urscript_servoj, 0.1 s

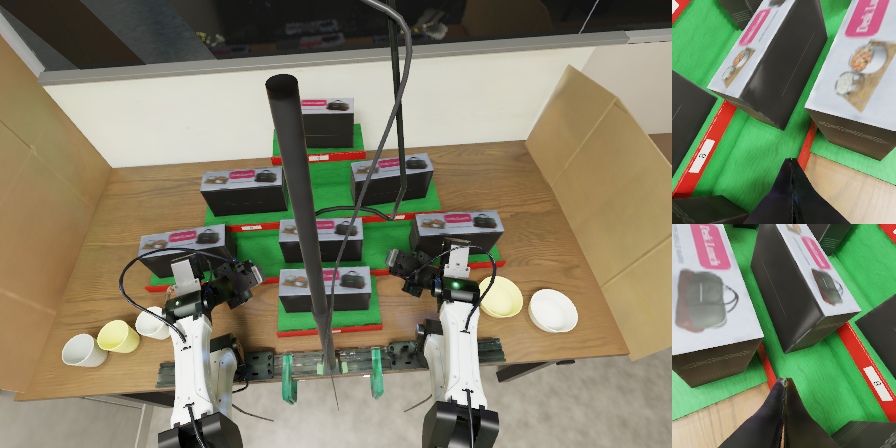R joints -14 34 28 -46 -49 -72, 193 -169 173, 56 63 -53, 83 -42 38, 0. L joints 14 36 29 -47 47 76, 195 177 168, 57 -60 -56, -82 -40 -41, 0. Camera -188 -26 972, 54 -1 -84, -6 -100 -3
servoj([-0.2372, 0.5981, 0.4822, -0.8028, -0.8474, -1.2605]) # right
rq_move(255) # right
servoj([0.2526, 0.6254, 0.5096, -0.8194, 0.8252, 1.3203]) # left
rq_move(255) # left

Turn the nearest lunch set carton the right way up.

servoj([-0.2036, 0.6885, 0.5626, -0.9143, -0.9165, -1.5878]) # right
servoj([0.2179, 0.7274, 0.5950, -0.9188, 0.9055, 1.6223]) # left
